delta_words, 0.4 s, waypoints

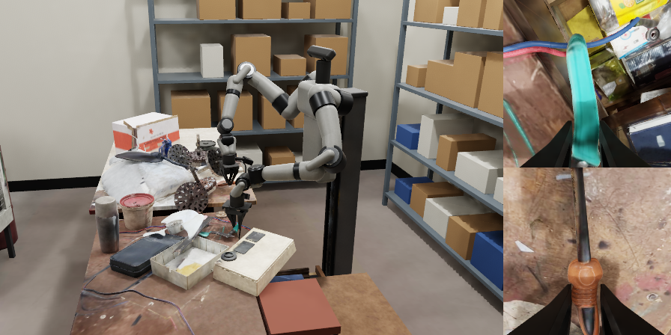R -100 776 1936, 0 100 0, 36 0 -93, 21. L -57 837 1633, -1 100 0, 96 1 -28, 19. Camera 820, 0 34 94, 100 0 0

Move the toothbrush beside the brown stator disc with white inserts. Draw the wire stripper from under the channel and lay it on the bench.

R right 6 near 51 cw 5 close 21 L right 45 up 1 away 28 ccw 2 tipright 1 close 19
